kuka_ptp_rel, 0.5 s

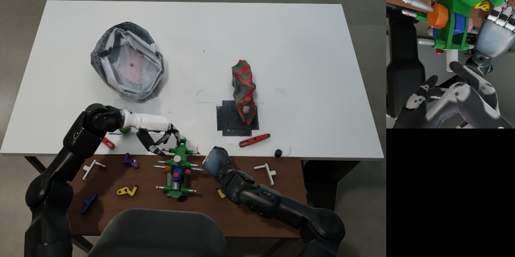R joints -52 -34 64 -6 -64 9 43, 486 -109 33, 0 1 -100, 56 83 1, 21, tips -74 90 151, -80 134 160, -83 101 130, -110 121 131, -96 103 84. L joints -64 30 -34 27 -9 -10 -61, 459 42 201, -73 -59 -34, 61 -79 6, 42, tips 66 92 155, 70 153 161, 74 111 130, 101 133 132, 88 112 84. Camera 28 -40 1102, 49 2 -87, 5 -100 1

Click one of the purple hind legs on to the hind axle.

R: GRIP(0.0)
L: PTP_REL {A1 1.02, A2 1.90, A3 -4.94, A4 -2.33, A5 -2.50, A6 1.91, A7 6.72}
L: GRIP(40.9)
